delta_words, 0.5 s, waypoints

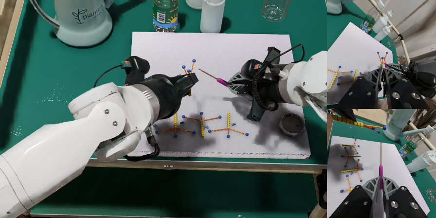R 145 782 594, -55 68 49, 31 -38 87, 8. L 51 720 540, 53 53 67, 71 -70 -1, 4. Camera 870, 1 83 56, 100 -1 0

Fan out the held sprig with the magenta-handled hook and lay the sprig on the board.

R left 13 up 9 near 4 tipleft 1 close 8 L right 6 up 3 near 2 tipright 1 close 4
